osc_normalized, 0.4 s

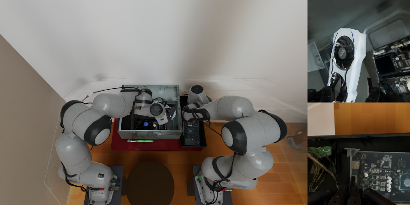R 431 -265 68, -1 -10 -99, -100 5 1, 3. L 443 -41 93, 39 -13 -91, -82 40 -41, 52. Camera -89 17 1222, 48 0 -88, 0 -100 0

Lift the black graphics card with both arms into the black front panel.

[-0.002, -0.001, -0.105, 0.000, 0.000, 0.000, 1.00, 0.001, -0.004, 0.000, 0.000, 0.000, 0.000, -0.15]
